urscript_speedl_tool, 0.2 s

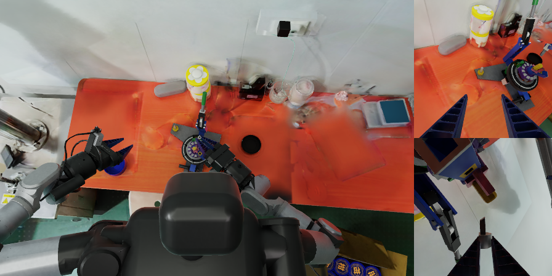R -30 1014 326, -73 7 68, -64 -40 -65, 17. L -298 988 303, 60 48 63, 79 -23 -58, 50. Camera 1244, 0 95 31, 100 0 0

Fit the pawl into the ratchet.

speedl(in_tool([0.000, 0.000, 0.000, 0.00, 0.00, 0.00]), a=5) # right
rq_move(255) # right
speedl(in_tool([0.001, -0.002, 0.001, 0.00, 0.00, 0.00]), a=5) # left
rq_move(131) # left
